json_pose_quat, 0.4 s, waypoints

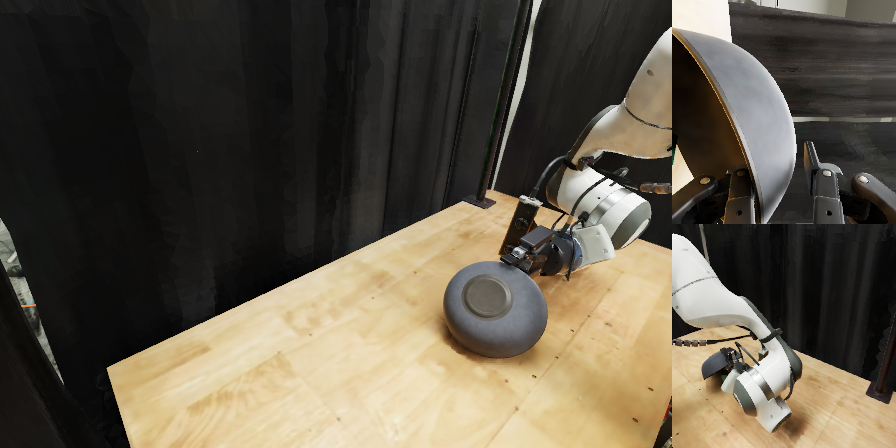R 489 41 129, 9 99 11, -3 -11 99, 37. Camera 262 568 481, 71 -52 -48, -58 -82 2
{"arm": {"position": [0.489, 0.041, 0.129], "rotation": [0.041, 0.021, 0.667, 0.744], "gripper": 0.037}}

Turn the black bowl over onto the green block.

{"arm": {"position": [0.479, 0.032, 0.111], "rotation": [0.024, 0.031, 0.794, 0.607], "gripper": 0.077}}
